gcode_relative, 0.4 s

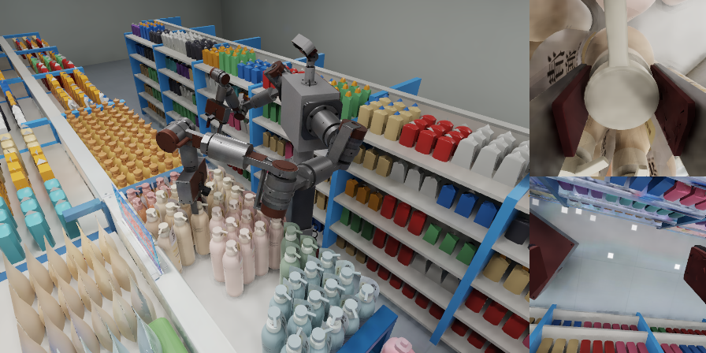R 404 -427 99, 29 3 -96, 60 -79 16, 84. L 535 420 220, 0 1 -100, 39 92 1, 33. Base. Camera 505 1305 932, -19 -80 -56, -97 23 0

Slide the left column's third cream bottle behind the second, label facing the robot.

T2 G91 G1 X-7.7 Y-7.8 Z1.3 A-0.5 B0.1 C-23.8 S21.9
